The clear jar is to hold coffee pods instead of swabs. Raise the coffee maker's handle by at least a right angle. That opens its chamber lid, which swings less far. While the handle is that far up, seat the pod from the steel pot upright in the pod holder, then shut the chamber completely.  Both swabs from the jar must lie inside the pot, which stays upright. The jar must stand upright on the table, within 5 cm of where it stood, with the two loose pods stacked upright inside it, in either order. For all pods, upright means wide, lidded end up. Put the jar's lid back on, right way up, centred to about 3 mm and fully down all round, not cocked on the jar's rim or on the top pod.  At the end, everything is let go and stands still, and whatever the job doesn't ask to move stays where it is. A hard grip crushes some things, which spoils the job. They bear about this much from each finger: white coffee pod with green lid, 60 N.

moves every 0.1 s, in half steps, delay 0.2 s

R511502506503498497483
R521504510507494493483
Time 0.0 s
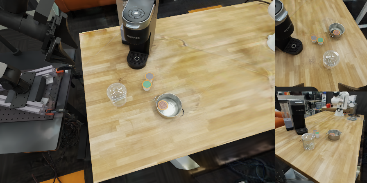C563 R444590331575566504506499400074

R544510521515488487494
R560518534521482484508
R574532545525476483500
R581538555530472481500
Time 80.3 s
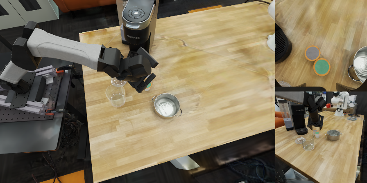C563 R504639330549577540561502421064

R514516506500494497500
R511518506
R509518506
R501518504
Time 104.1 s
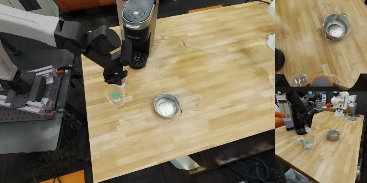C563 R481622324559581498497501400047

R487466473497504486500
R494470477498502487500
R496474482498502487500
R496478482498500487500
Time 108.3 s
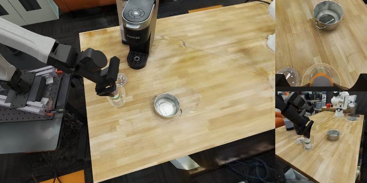C563 R473636318563577495493500400048

R503510503
R501510501
R500510503
R499510501
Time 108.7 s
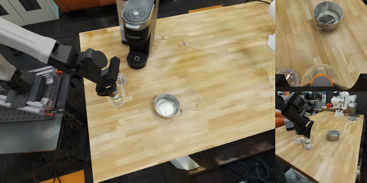C563 R473636318564577495493500400048

R499508501
hold
hold
hold
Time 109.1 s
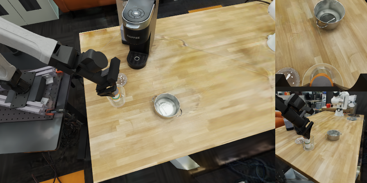C563 R473638318563577496493500400048

hold
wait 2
R500500500500498500514
R500500500500498500511
R500500500500498500508
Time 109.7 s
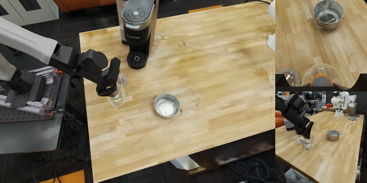C563 R473638318564577495492500400049

hold
hold
hold
hold
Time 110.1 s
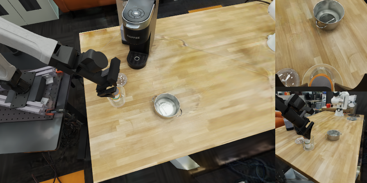C563 R473638318564577495492500400058

hold
R501482499499500496500
R504462499499500490500
R508436497498500484500
R511410497497500477500
R511416497498500479500
R507436499498500484500
R504464499500500492500
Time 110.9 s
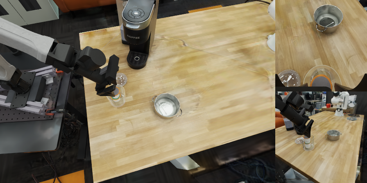C563 R474633318567574495492500400058

R501478499
R501478499
R501478499
R501480499
R501480499
R501484499
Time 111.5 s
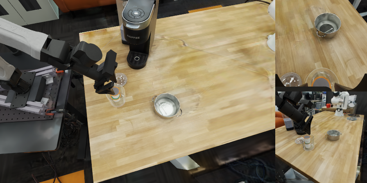C563 R475629318570571495492500400058

R500490500
hold
hold
hold
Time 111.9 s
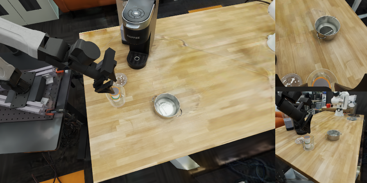C563 R475627318571570495492500400058

hold
hold
hold
R500502517499496501500
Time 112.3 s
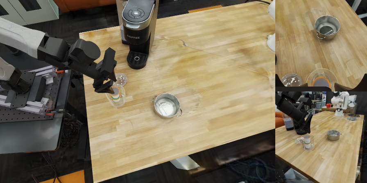C563 R475626318571570495492500400058

R497502534500492503500
R493502561500484506500
R492502582499478507500
R491502572499480507500
R489506574499480510500
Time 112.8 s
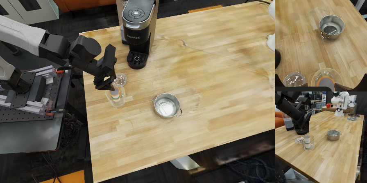C563 R474626323570571498497500400058

R488510575499480510500
R486514585499478513500
R485542578499480513500
R486564559499484513500
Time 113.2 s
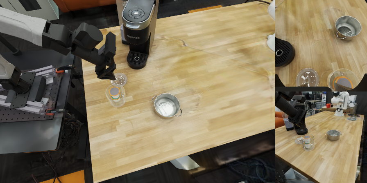C563 R474624336569573506508500400058

R488582538497490514500
R490580524499492513500
R493576513499496510500
R493570510500496506500
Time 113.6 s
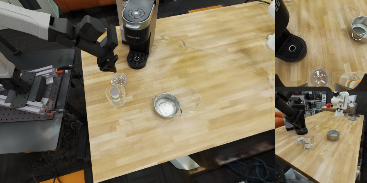C563 R473628346565575511517500401058

R494564509
R496562507
R496558507
R497556509
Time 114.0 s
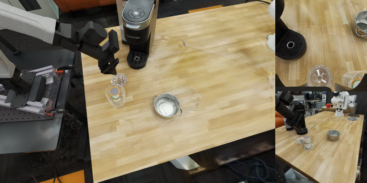C563 R472633346564576511517500401058

R494556506
R493556507
R492552506500498506500
R492546506500498506500
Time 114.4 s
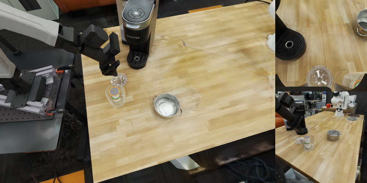C563 R473636346565575511517500401058

R492542506500498506500
R492540506500498506500
R489540506499498507500
R489536506499498507500
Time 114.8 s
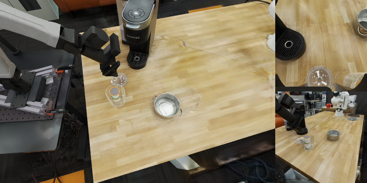C563 R473637346565575511517500401058

R492522503
R499506501
R504496501
R504496501
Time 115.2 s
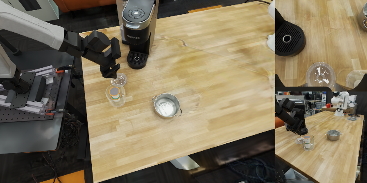C563 R471642347562578511518500402058

hold
hold
hold
R501510501
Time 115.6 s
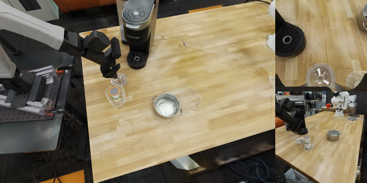C563 R472642347563577511518500402058

R506524503
R507538504
R507548504
R503542503
R506532503
R507522501
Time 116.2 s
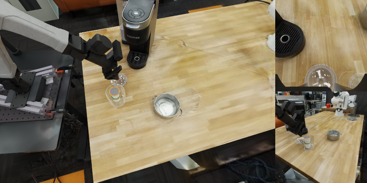C563 R473647348562577511518500402058

R510518501
R504516501
R503518500
R503520500
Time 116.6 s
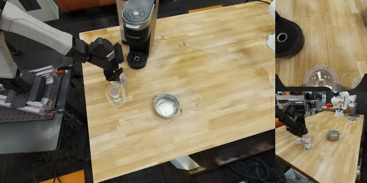C563 R474651348563577512518500402058

R503522500
R500520500
R500514500
R500508500
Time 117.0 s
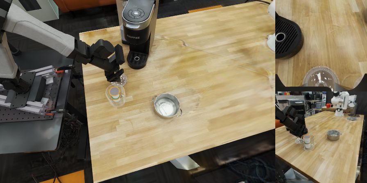C563 R474653348563577512518500402058

R500506500
R497506500
R497506500
R497506500
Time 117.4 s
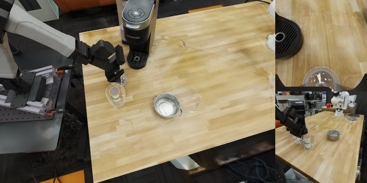C563 R475654348563577512518500402058

R497506500
R499504499
hold
hold
hold
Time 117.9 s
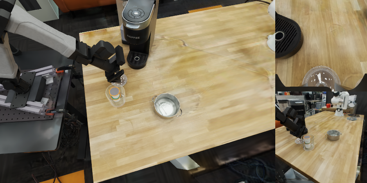C563 R474654348563577512518500402058

R499500499500500500493
R499500499500500500493
R499498499500500500487
R501498499500500500487
R501496499501500499487
R503496500501500499487
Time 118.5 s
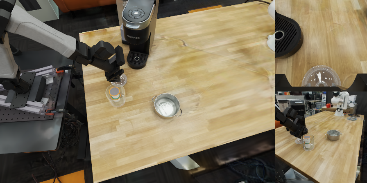C563 R474655348562577512518500402038

R503498500501500499487
R501498499500500500487
R503498500500500500493
R501498501500500500493
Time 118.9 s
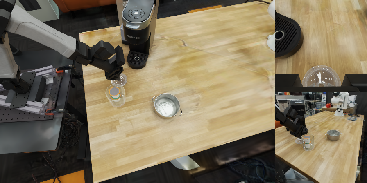C563 R474655348562577512518500402025

R506482500501500496493
R510468501503500491490
R513440501503500489490
R516412504503500486490
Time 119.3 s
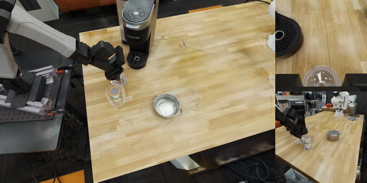C563 R474655348562577512518500402024

R511374503501500490490
R507348501500500494490
R503336491500502500490
R494338483499504504490
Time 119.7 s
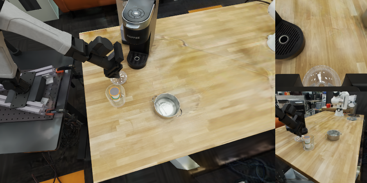C563 R475646348564576512519500402024

R481386453499510507490
R473434422499516510490
R467474422497518511490
R474492418497520509490
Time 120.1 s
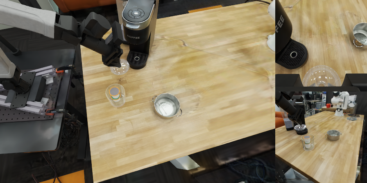C563 R478624346567573511516500401024

R483492424499518501490
R487490434499516499490
R491486435499516496490
R498478442500514492490
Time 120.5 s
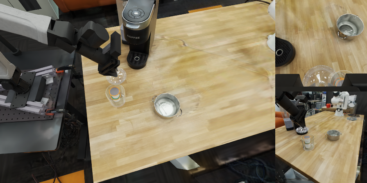C563 R475625333564577504506500400024

R501476450499512490490
R505474458498510487490
R507470467498508487490
R507474476498506487490
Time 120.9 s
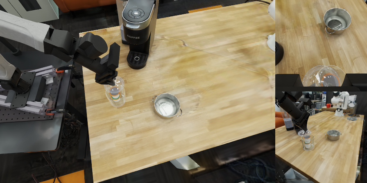C563 R474627324563578499498500400024

R507478482499506490490
R507480482499504490490
R507482482499504490490
R506488480499504490490
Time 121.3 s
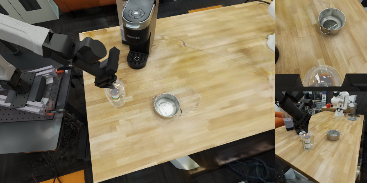C563 R474628321564577497495500400024

R504490484499504490490
R506486489499504493490
R507480493499502493490
R510476493499502490490
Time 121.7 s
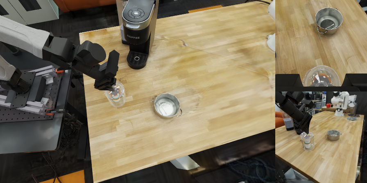C563 R474629318564576496493500400024

R508476494499502490490
R508476494499502493490
R506478494499502493490
R506478494499502493490
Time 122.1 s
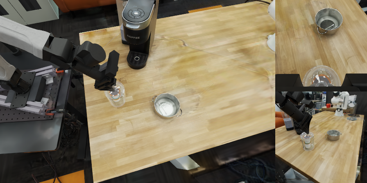C563 R474629318565576496493500400024

R506478494499502493490
R504482496
R503490497
hold
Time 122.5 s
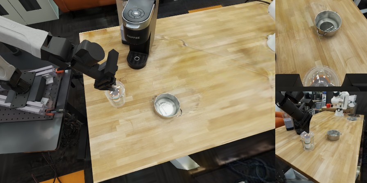C563 R475627318567574496493501400024

R499504499
R497506500
R497504500
R497504500
R497504500
R497504500
R497504500
R499504501
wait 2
R499506499
R496510499500500503490
R494514497
R494516497500500506490
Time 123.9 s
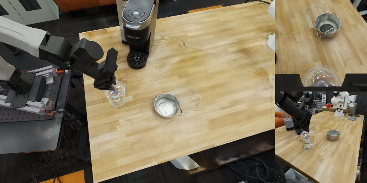C563 R475627318567574496493501400024

R497518497
R499520499500500506490
R497524500501500507490
R497530500500500508490
